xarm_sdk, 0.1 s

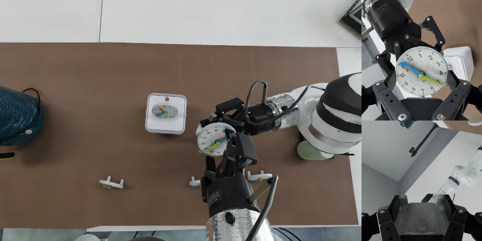R 489 -59 342, -30 95 2, -74 -22 -64, 69. L 467 -85 374, 66 -5 -75, -68 38 -63, 86. Camera 467 7 765, 14 -1 -99, 0 -100 1
right.set_servo_cartesian([488.6, -59.2, 342.1, -88.5, 50.3, 18.5])
right.set_gripper_position(667)
left.set_servo_cartesian([466.6, -84.6, 373.9, -140.0, 12.7, -108.7])
left.set_gripper_position(831)

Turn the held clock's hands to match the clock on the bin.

right.set_gripper_position(469)
left.set_servo_cartesian([466.7, -83.5, 374.9, -146.0, 25.9, -126.5])
left.set_gripper_position(828)
